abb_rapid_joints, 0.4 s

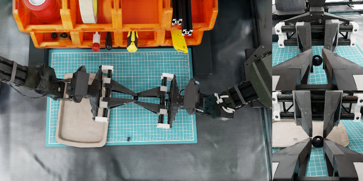R joints 22 34 51 30 -86 -3, -63 -36 72, 13 99 1, 99 -13 0, 13. L joints -7 30 44 -1 -72 0, -61 -20 90, -13 -99 -1, -99 13 1, 10. Camera -176 -5 800, 18 -4 -98, -3 -100 3
T_ROB_R: MoveAbsJ [22.0,33.8,51.0,30.0,-85.6,-2.7], vmax, fine, tool0;
T_ROB_R: g_MoveTo 13.2;
T_ROB_L: MoveAbsJ [-7.3,29.9,43.6,-0.6,-72.2,0.4], vmax, fine, tool0;
T_ROB_L: g_MoveTo 10.1;

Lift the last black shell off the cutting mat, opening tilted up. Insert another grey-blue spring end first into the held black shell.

T_ROB_R: MoveAbsJ [22.8,33.5,53.5,30.9,-87.7,-1.5], vmax, fine, tool0;
T_ROB_R: g_MoveTo 0.0;
T_ROB_L: MoveAbsJ [-7.7,20.5,49.0,-0.7,-60.9,-6.4], vmax, fine, tool0;
T_ROB_L: g_MoveTo 9.7;
